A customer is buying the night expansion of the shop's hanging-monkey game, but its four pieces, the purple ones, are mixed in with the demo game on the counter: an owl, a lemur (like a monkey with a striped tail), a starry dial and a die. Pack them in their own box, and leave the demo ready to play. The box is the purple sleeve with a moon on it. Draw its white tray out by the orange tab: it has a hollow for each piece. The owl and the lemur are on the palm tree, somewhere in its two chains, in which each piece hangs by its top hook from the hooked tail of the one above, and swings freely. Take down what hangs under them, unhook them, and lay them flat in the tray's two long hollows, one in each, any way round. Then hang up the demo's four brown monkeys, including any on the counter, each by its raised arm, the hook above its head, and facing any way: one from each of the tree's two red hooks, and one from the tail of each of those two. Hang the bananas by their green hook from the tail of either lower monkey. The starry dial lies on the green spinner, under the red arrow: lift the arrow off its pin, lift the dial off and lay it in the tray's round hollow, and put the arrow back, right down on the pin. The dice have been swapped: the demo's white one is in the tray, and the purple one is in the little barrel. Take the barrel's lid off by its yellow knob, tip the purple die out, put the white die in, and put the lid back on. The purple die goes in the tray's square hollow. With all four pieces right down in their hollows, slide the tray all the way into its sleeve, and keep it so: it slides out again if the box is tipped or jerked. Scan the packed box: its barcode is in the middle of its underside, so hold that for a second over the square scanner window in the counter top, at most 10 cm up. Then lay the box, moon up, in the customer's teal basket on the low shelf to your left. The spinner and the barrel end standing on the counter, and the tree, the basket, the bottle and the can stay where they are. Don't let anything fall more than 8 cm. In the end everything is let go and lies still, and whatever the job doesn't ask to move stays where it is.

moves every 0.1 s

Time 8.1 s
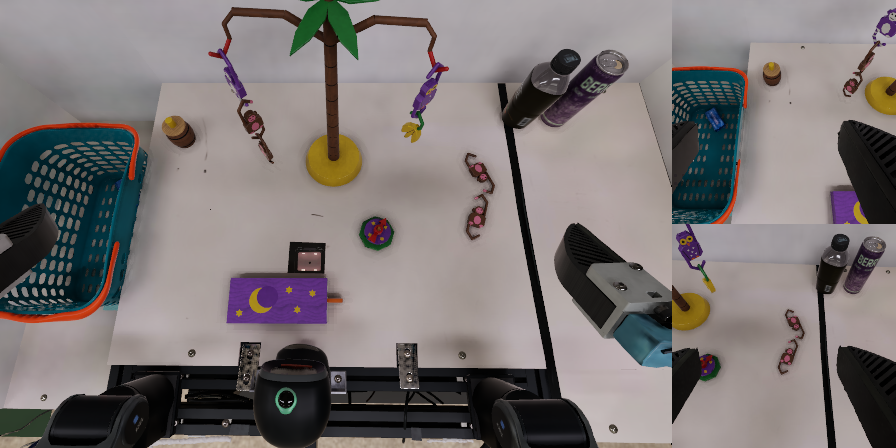C574 R559567269497565576600499505094 L418567272502565576600499499094

R487514501497491498495 L499509514495500500495
R474527502494482496495 L499519528491499500495
R457545503490471493492 L497532548485499500492
R446553504489464492492 L497537561483499500492
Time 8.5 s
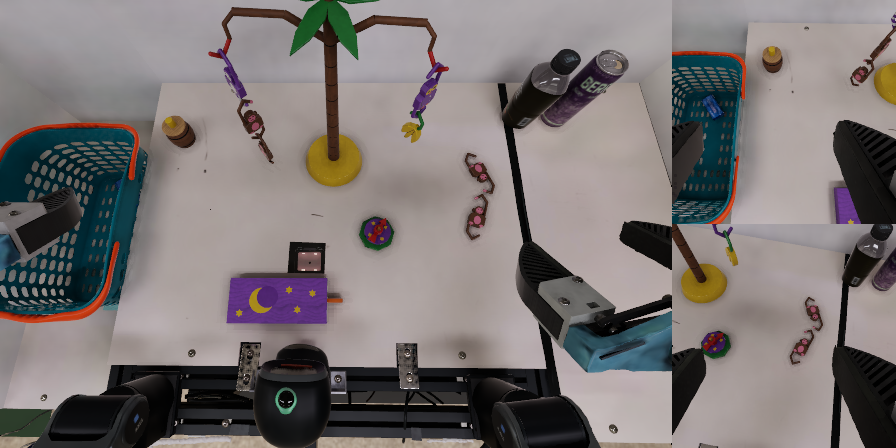C574 R551577268485572568597496526086 L417575281501575566600499500086

R441559503488460492492 L497540567483499500492
R439561501488460492492 L496541568484498500492
R439561497489460492492 L495544567486498500492
R439561495490460492492 L495544566487498501492
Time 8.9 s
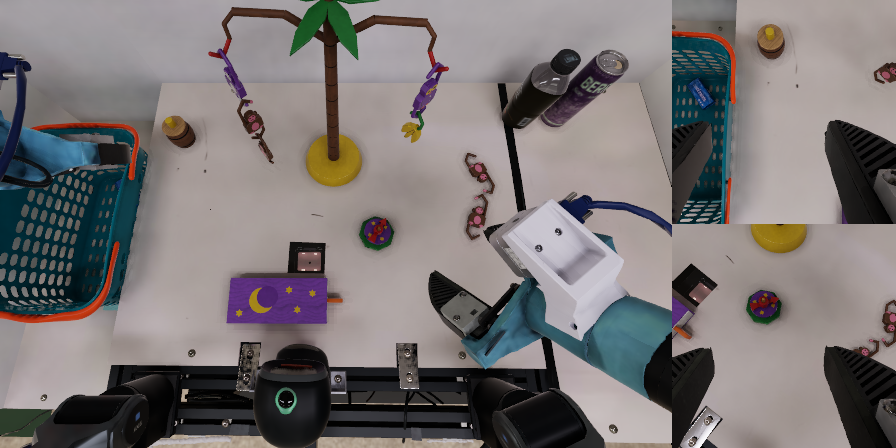C574 R532598267467583545575494566074 L417592302501588547600499500075

R441562492492461492492 L495546565488498500492
R442562490492462492492 L495547564489498500492
R443562487493463493492 L495549562491498500492
R444562485494464493492 L495550561492498500492
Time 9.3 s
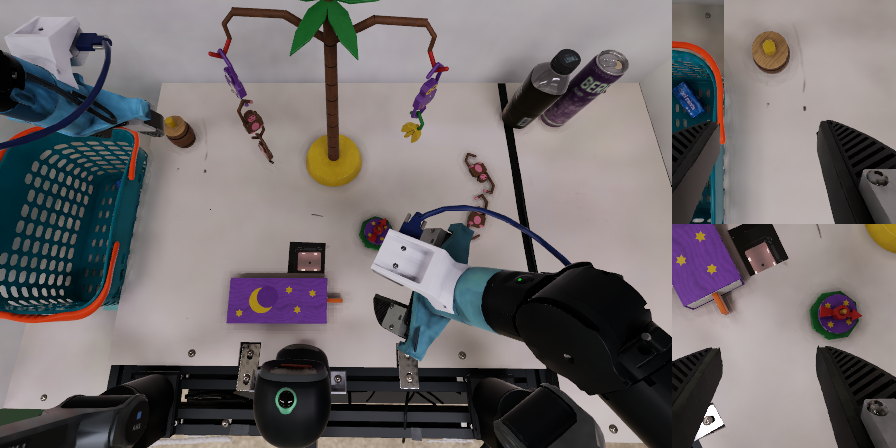C574 R513620263463591518539498592063 L415610322500594533600500501063

R448559483496466494492 L495549557494498500492
R451557483497468495492 L494547553495498500492
R461546486498475496492 L495537541497498500492
R470536489499481497492 L496528532498498500492
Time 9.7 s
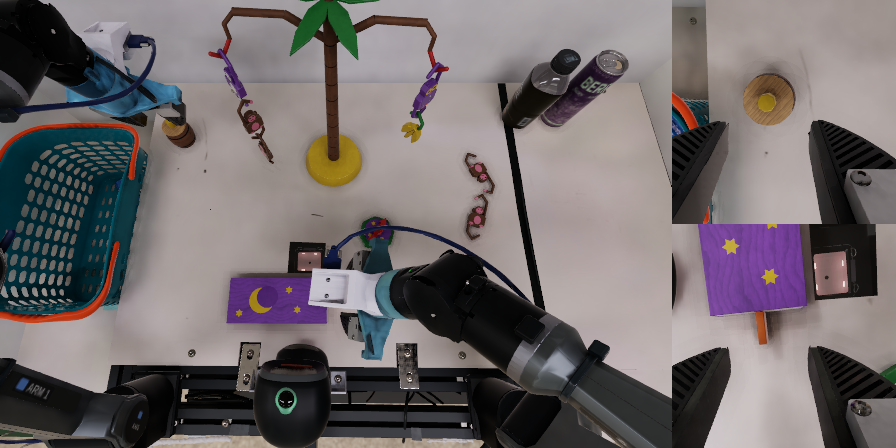C574 R499638257467594501506502600052 L414626337500597526600500502052

R482518495501490499492 L497513518499498500492
R488506500501495501492 L498503509500498500492
R493499503501499502492 L498498502500499500492
R494498503501499502492 L499497501500499500492
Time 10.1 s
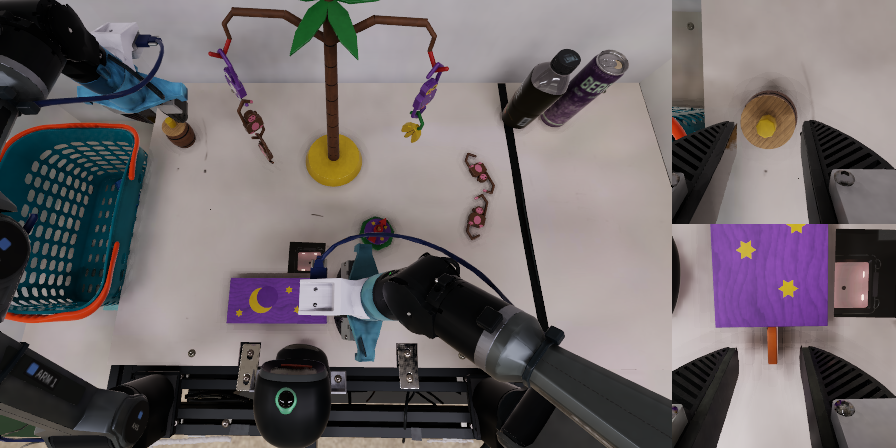C574 R497641256468595498500502600040 L414629340499597525600500503041

R495498503501500501492 L499497501500499500492
R496498503501500501492 L499498501500499500493
R497499502501500501492 L499499501500499500495
R498499501500500501493
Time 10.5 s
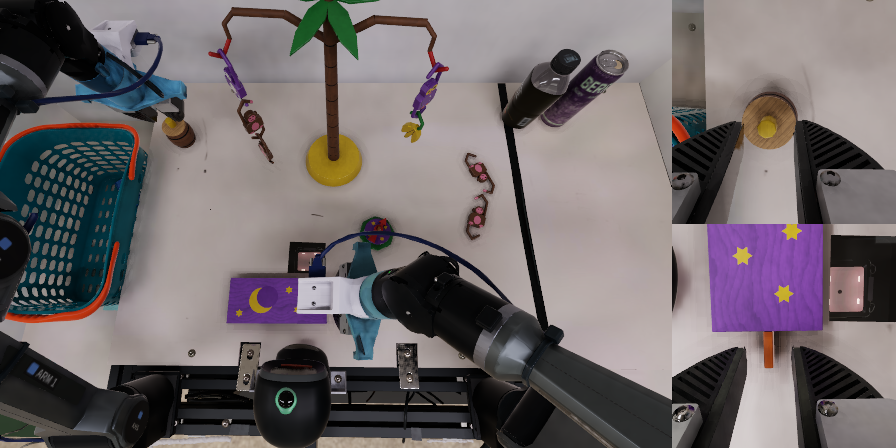C574 R496641256467594499500501600029 L414629341499597525600500504032

hold
hold
hold
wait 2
R499507499 L499506500
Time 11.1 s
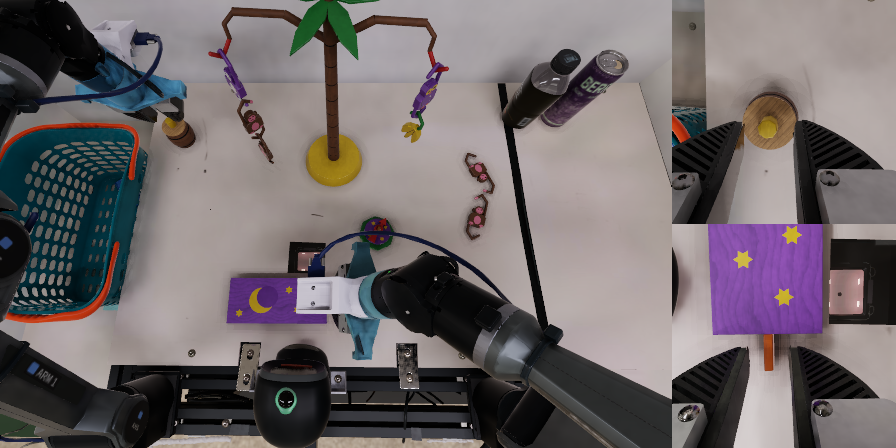C574 R495641256466594499499501600026 L413629341499597525600500504032

R497513499 L498513501
R496517499 L498517501
R498518498 L499519503
R501513497 L500513503
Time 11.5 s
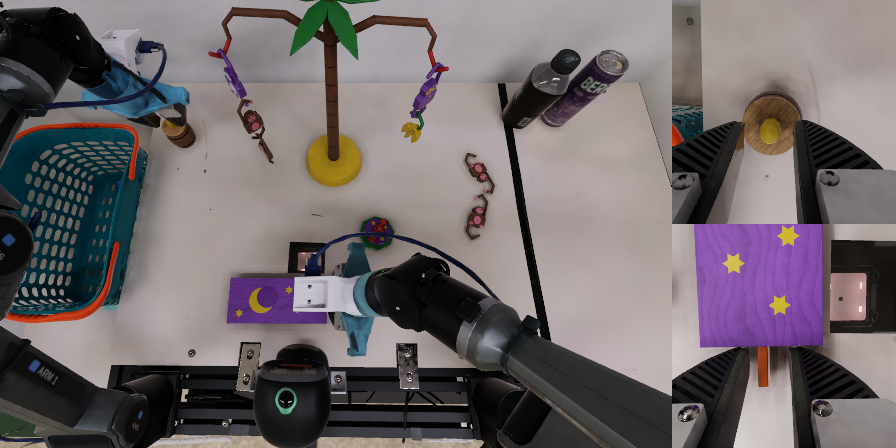C574 R494645257466594499500501600026 L413633340499597524600500505032

R502508497 L500507503
R503504497500500499495 L500503502501500500495
R503504497500500499495 L500502502501500500495
R503504497500500499495 L500502501501500500495
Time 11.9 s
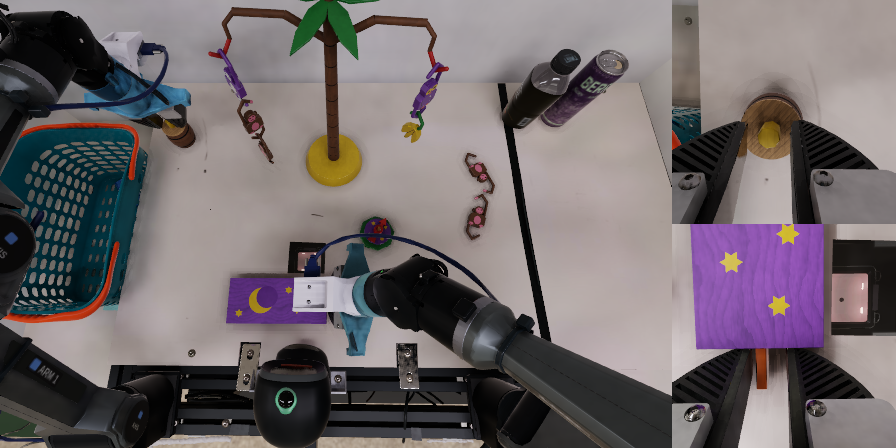C574 R493646257465594500500500600022 L413634341499597524600500505027

R504504497500500499495 L500502501501500500495
R504503497500501499495 L500502501501500500495
R503502498500501499495 L500501501501500500495
R501500500500500500495 L500500501501500500495
